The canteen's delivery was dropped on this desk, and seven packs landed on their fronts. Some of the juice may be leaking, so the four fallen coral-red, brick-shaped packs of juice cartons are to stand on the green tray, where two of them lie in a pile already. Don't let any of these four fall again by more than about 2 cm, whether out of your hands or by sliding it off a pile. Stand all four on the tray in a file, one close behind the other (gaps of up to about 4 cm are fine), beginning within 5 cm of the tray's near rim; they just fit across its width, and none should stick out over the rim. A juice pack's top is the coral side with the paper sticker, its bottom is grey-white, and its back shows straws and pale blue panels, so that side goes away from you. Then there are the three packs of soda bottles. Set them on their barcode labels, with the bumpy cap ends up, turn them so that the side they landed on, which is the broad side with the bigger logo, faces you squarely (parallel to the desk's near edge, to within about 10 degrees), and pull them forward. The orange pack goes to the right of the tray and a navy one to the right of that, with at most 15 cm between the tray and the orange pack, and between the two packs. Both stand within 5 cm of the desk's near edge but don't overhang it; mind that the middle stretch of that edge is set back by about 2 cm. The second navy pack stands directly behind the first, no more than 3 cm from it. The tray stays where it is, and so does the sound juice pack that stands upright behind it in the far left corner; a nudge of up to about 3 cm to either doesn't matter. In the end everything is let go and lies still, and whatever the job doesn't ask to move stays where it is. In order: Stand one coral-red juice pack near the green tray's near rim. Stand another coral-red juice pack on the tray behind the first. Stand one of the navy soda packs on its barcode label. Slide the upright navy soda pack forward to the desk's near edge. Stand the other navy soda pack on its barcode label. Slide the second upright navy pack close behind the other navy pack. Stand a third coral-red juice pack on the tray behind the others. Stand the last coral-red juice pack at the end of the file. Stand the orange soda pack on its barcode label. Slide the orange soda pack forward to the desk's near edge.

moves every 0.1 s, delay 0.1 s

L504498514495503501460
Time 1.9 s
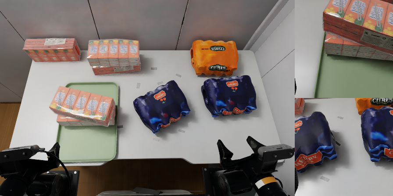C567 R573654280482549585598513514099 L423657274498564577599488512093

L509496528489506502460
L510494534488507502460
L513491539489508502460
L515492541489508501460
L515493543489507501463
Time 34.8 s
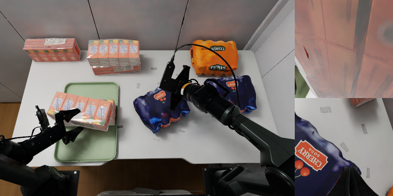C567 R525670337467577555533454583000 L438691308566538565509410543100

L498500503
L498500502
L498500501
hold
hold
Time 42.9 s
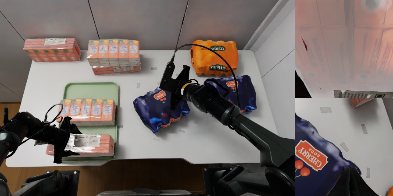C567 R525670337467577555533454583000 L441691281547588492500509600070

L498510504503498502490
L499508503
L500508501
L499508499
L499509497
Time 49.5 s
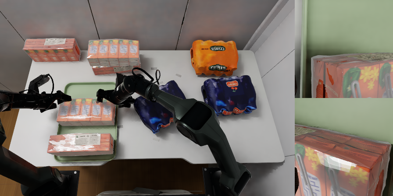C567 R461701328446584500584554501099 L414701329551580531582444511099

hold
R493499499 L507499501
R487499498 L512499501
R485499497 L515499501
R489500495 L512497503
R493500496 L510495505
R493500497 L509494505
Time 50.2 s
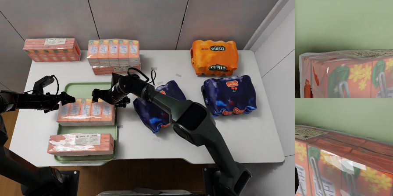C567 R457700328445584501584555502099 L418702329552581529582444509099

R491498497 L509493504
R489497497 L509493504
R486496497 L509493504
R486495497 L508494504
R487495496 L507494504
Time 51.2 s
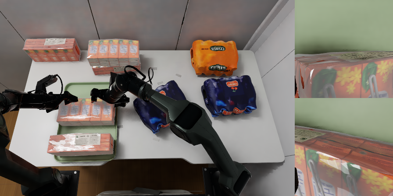C567 R456701329449586499586552501099 L420701329549582530583446511099

R488495497501501503500 L506494502
R488495496501500503500 L506495501
R488495496501500504500 L506496501
R488495496501500504500 L506496500
R481485495503501507500 L515494494498503493500
R474474495504501511500 L525492489496505487500
R468465494506502515500 L533489484494507483500
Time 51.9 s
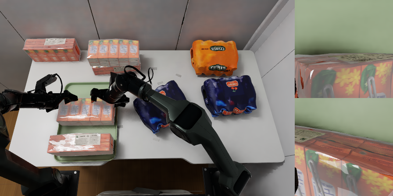C567 R456701329448586499586552500100 L420701330549581531583445512100

R461456494507502519500 L541487478492508478500
R465450495507502519500 L541480480493509479500
R469445496506502519500 L540474482495509481500
R471435495506502521500 L540466482495509482500
R472426493506502523500 L539459480495509483500
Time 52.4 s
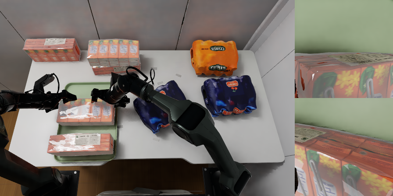C567 R457699328444583499583556501100 L420698329552579532580442512100

R471432495506503522500 L539464480494509484500
R472430494507502522500 L538464479494509486500
R473427493508502523500 L537463479494508489500
R472432495508501521500 L537467480494508488500
R474429494508501521500 L536467480494507492500
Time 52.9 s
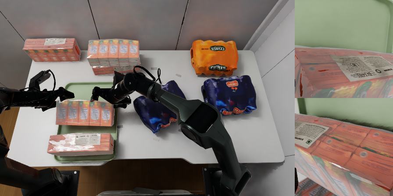C567 R457689324436577498577564499100 L420689328551580533581443514100

R477427493508502521500 L537466480494507495500
R478433492507502520500 L537473480493506495500
R478441494507501519500 L536483482493506494500
R475455490506501517500 L533497477492506492500
R474463485506501515500 L531507471491506491500
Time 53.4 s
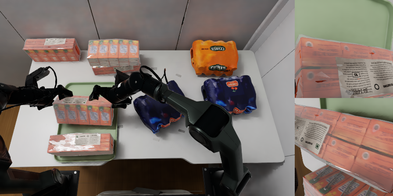C567 R458682322429570498570571499100 L420684326543584532585450516100

R476472479505500512500 L530509465491506490500
R478479475504499508500 L530507463491506489500
R480483474502499507500 L529506463491506489500
R481485474501499506500 L529506464491505488500
R481487473500499505500 L528507464490505488500
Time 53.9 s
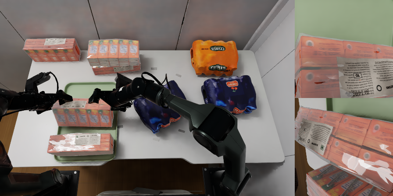C567 R457681318427568501568573500100 L420685322541585533587452514100

R482489474500498505500 L528507464490504488500
R482490475500498505500 L527507466489504488500
R483491477500498504500 L527507467489504488500
R484492479500499504500 L527507468489504488500
R484493479500499504500 L527507468490505489500
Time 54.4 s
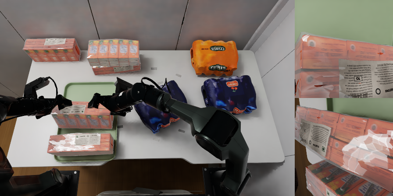C567 R457682314427568501568573500100 L420686317541585534587452515100

R485493479500498504500 L526508468490505489500
R485493481500498503500 L526507470489505489500
R485493483500498503500 L526507472489504488500
R484492485500498503500 L526507474489504488500
R485492486500498503500 L526507475489504488500
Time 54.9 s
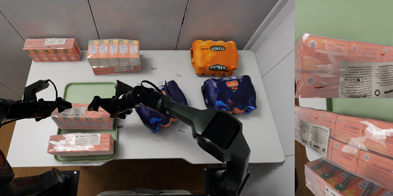C567 R458682312427568501568573500100 L420686315541585534587452515100

R485492486500498504500 L527506475490505489500
R485492486500498504500 L527506476490505489500
R485492487500498504500 L526507476490505489500
R485492487500498503500 L526506476490505489500
R485492487500498503500 L526506476490505489500
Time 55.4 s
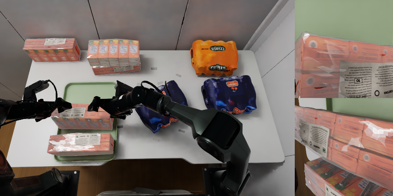C567 R458682311426568501568574500100 L420686315541585533587453515100

R489495490500499502500 L518505483492504492500
R494497494501499501500 L510504489495503496500
R499500498501499500500 L502503495497502500500
R503502501501500499500 L495503501500501503500
R515488499501500498500 L486486500500501503500
R528473499 L477470500499502503500
R540476502501501494500 L480467499500506505500
R549488505501502490500 L484476497501509508500
R554503508500504486500 L490485496501511510500
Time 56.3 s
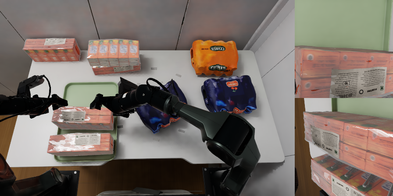C567 R465674312428569503569572501100 L419676315543585531588453508100

R543508506500503488500 L490492497501508509500
R542506509500504489500 L492496499501509509500
R543502513500505490500 L493499499502510509500
R549501517501506489500 L494499499502513510500
R541502514501505491500 L492500500502510509500
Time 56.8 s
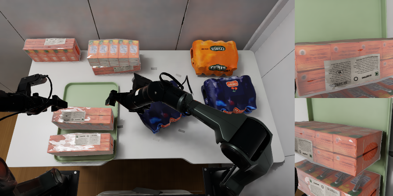C567 R479674317438578510578563499100 L421673313542587525591458494100

R542502513501506490500 L492500501503510509500
R544502514501506489500 L493501501503511510500
R550501517501508487500 L494501501503513511500
R542502514501506489500 L492501502503510509500
R543501513501507489500 L492502502503510509500
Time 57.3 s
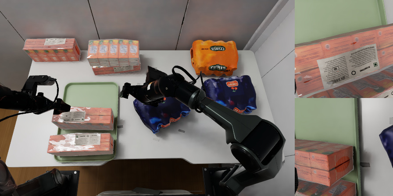C567 R493673325448584519584553495100 L424673312540590519591464478100

R545501513502507489500 L492502502503511509500
R551500515503509488500 L493502502503513510500
R543502511502507490500 L491502503503510509500
R545502510502508489500 L492502503504510509500
R548501510502508488500 L492502504504511509500
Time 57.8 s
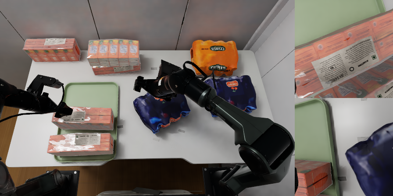C567 R505672331459587528589545491100 L426673310537592515588470464100

R554501512503510486500 L493502504504514510500
R543502508502508489500 L491502505504510508500
R541502507501508490500 L493503504504513509500
R541501507501508490500 L494503504504516511500
R535502504500506491500 L496503504504520512500
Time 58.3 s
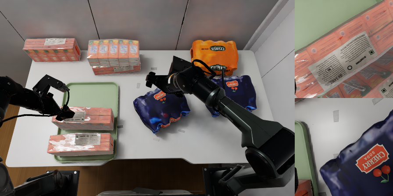C567 R519670337473589537592535484100 L429673309533594509580478444100

R526503501499504493500 L496503504504522513500
R517504498498503496500 L497504504504523513500
R514504497498502497500 L497505505504523512500
R514504497498502497500 L497505506504523512500
R514504497498502497500 L497505507504523512500
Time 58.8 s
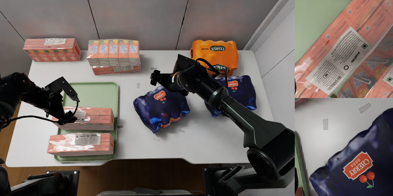C567 R522670337476589538593533483100 L432673308525597504562488423100

R511503498499502497500 L497506508504523512500
R507502498 L496506508504523512500
R503501499 L496507509504523512500
L497507510504523512500
L497509511504523512500
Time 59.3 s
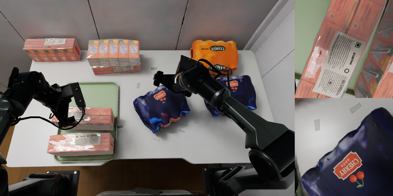C567 R525671337479590537594530481100 L436674308513599499531496405100

L498510512504523512500
L498516513504522512500
L497520515505520511500
L496519516505516508500
L494520514505510506500
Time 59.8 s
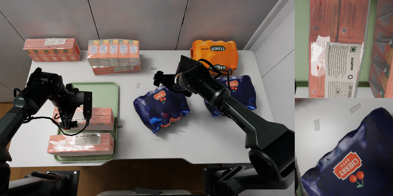C567 R525671337479590537594530481100 L438678308502600498506498400100

L493519512504506504500
L492518512503503504500
L492516512503502503500
L492515511503502503500
L492515511503502503500
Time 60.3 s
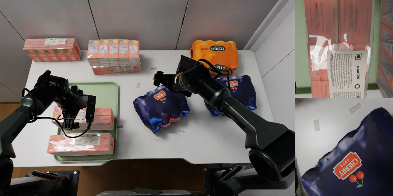C567 R525671337479590537594530481100 L439683308501600498502498400100

L492516511503502503500
L492513511503502503500
L492510511503502503500
L492507510503502503500
L492506510503502503500
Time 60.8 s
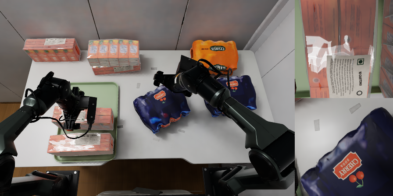C567 R525671337479590537594530481100 L439685308500600499500499400100

L492506510503501503500
L492506510503501503500
L493505508502501502500
L495504505
L497502503
L498501501
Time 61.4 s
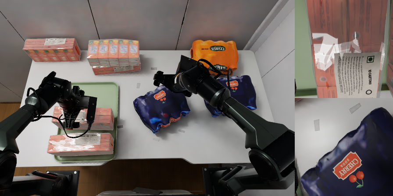C567 R525671337479590537594530481100 L437687311498600501498501400100

hold
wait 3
L502502500
L504505501500502500500
L504510501
L503514501
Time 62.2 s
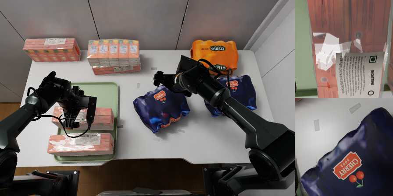C567 R525671337479590537594530481100 L437688311498600500498500400100

L502514500
L502512500
L502510501
L502509501
L502509501
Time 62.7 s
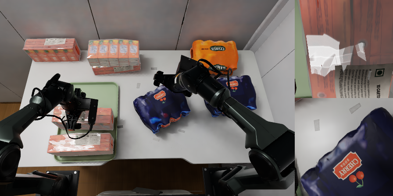C567 R525671337479590537594530481100 L437693311498600500498500400100

L502509500
L502507500
L502504500
L502501500
L502500500
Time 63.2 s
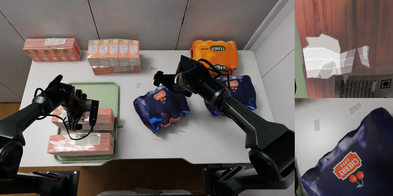C567 R525671337479590537594530481100 L437696311498600501498500400100

L502500499
hold
L501500500500500500460
L501500500501500500460
L501500500501500500460
L500500500500500500460
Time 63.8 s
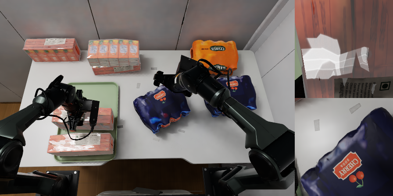C567 R525671337479590537594530481100 L438696311498600501497500400069

L500500500500500500460
L500500500500500500460
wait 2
L501490501501500500490
L501480502
L501474502
L501468503
L501469505503500499490
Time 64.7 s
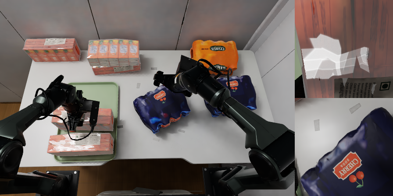C567 R525671337479590537594530481100 L437695308497600496497496400069

L502471511506500498490
L504475515508500498490
L504476516508500498490
L503477516508500498490
L503477516508500498490
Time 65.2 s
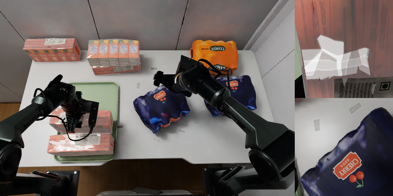C567 R525671337479590537594530481100 L437693308497600496497496400069

L503481514507500498490
L502488509504499499490
L500495503
hold
hold
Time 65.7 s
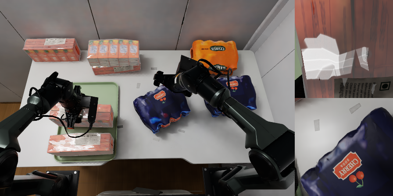C567 R525671337479590537594530481100 L438688311498600501497501400069

hold
hold
hold
L500501505501493500490
L501502509501485500490
L501502514501478499490
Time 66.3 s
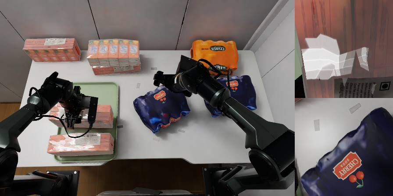C567 R525671337479590537594530481100 L438688312497600502506502400069

L501502517501475498490
L500502518500475499490
L500502517500474499490
L501502516499474499490
L500502515499474499490
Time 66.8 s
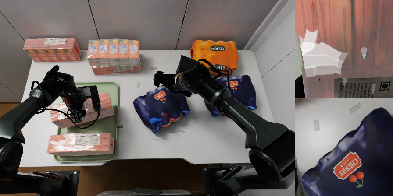C567 R525671337479590537594530481100 L438688318497600502535503406069

L500502514499474499490
L500501513499474499490
L501501513499474498490
L501501512499474498490
L501501512499474498490
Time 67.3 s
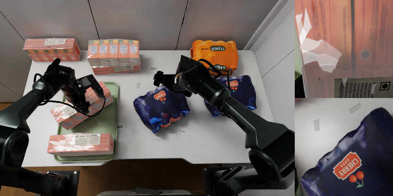C567 R525671337479590537594530481100 L437688323497600501564503423069

L502500511499473498490
L502500509499473498490
L502500508500473498490
L502500507500474498490
L502500507500474498490
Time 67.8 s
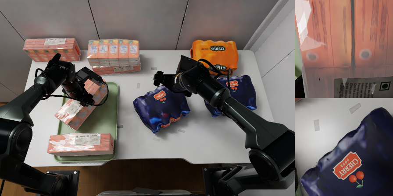C567 R525671337479590537594530481100 L437688327497600501587503450069

L502500506499473498490
L502500505500473498490
L502500504500473498490
L502499503500474498490
L503499503500474498490
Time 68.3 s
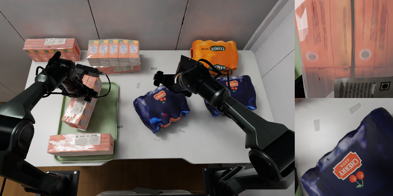C567 R525671337479590537594530481100 L437689328497600500598503483069

L503499502500473497490
L503500502500473497490
L502500501500473498490
L502500500500474498490
L502500499500474498490
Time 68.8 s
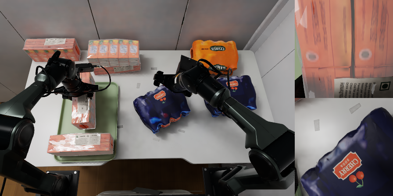C567 R525671337479590537594530481100 L438689329498600500598502521069

L502500498500474498490
L502500496500473498490
L502500494500473498490
L502500491500473498490
L503499490500474497490
